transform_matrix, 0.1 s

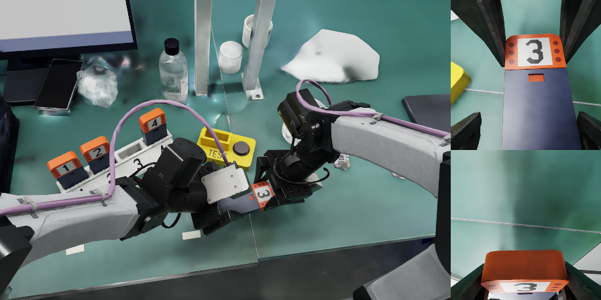R 253 -176 70, -7 42 -91, -99 -17 0, 53. L 250 -107 73, 11 -77 -62, -99 -13 -2, 72. Camera -1 -1 707, 49 -15 -86, -16 -98 8
right matrix: 0.152 -0.986 -0.074 0.253 -0.894 -0.169 0.415 -0.176 -0.422 0.003 -0.907 0.070; gripper: 0.053
left matrix: 0.060 -0.992 0.114 0.250 -0.619 -0.127 -0.775 -0.107 0.783 -0.024 -0.622 0.073; gripper: 0.072

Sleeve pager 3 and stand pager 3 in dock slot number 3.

right matrix: 0.126 -0.990 -0.071 0.255 -0.892 -0.144 0.428 -0.176 -0.434 0.009 -0.901 0.070; gripper: 0.011
left matrix: 0.121 -0.991 0.052 0.237 -0.688 -0.121 -0.716 -0.073 0.716 0.051 -0.696 0.075
